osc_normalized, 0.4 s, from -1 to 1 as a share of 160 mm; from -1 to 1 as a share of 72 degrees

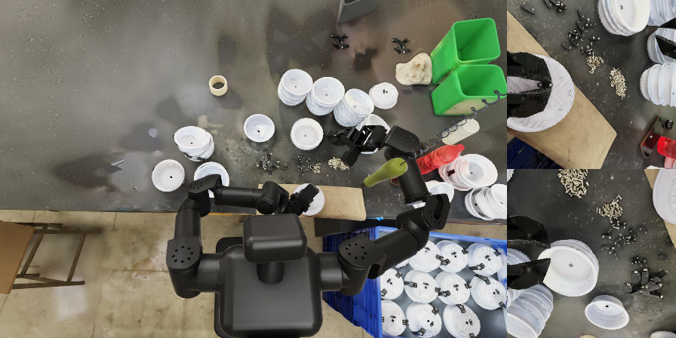R 538 -314 137, 37 41 -83, 45 70 55, 17. L 292 -214 65, 43 -50 -76, -76 -65 0, 8. Camera 58 48 1215, 30 -1 -95, -2 -100 1

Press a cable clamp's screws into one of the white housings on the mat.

[0.000, 0.000, 0.000, 0.000, 0.000, 0.000, 0.63, -0.003, 0.018, -0.055, 0.005, 0.008, 0.006, 1.00]
